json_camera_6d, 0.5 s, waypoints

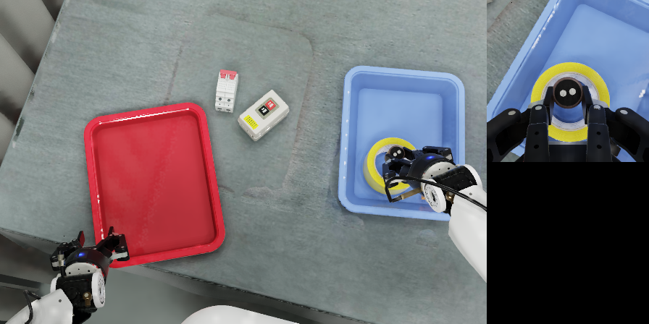R 301 -10 1175, -20 -26 94, 93 -36 9, 33. L -284 141 1173, -8 -36 93, -99 13 -4, 56. Camera 1237, 0 -26 -97
{"right": {"position": [0.301, -0.010, 1.175], "rotation": [-0.319, -0.894, -0.314, 0.927, -0.363, 0.092], "gripper": 0.033}, "left": {"position": [-0.284, 0.141, 1.173], "rotation": [0.110, 0.922, 0.371, -0.991, 0.132, -0.035], "gripper": 0.056}}

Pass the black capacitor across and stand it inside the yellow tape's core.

{"right": {"position": [0.305, -0.012, 1.176], "rotation": [-0.306, -0.898, -0.316, 0.931, -0.351, 0.097], "gripper": 0.000}, "left": {"position": [-0.290, 0.147, 1.175], "rotation": [0.136, 0.921, 0.364, -0.986, 0.162, -0.041], "gripper": 0.056}}
